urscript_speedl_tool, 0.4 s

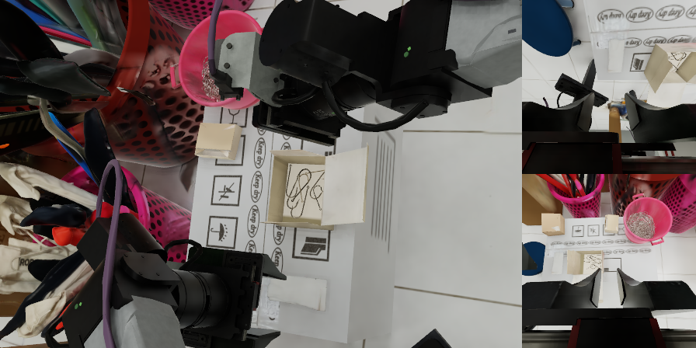R -233 537 215, -85 52 11, 12 -1 99, 32. L -286 579 -7, -5 100 -1, 14 2 99, 62. Camera 697, -45 86 24, 89 46 0

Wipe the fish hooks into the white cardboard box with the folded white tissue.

halt
